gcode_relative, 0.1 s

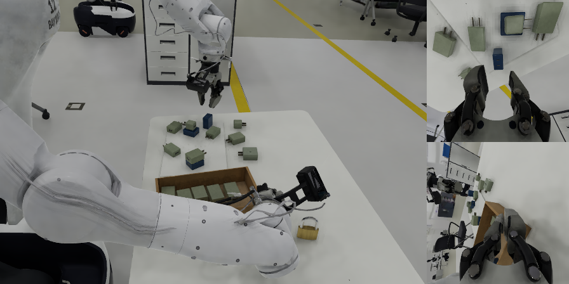R 543 -86 72, 28 88 -39, 38 -48 -79, 0. L 441 351 94, -9 -13 -99, -84 55 0, 42. Camera 344 -656 612, 10 83 -55, 99 -12 0

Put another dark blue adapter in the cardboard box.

T2 G91 G1 X-0.4 Y0.4 Z-8.1 A0.5 B-0.1 C0.5 S41.6
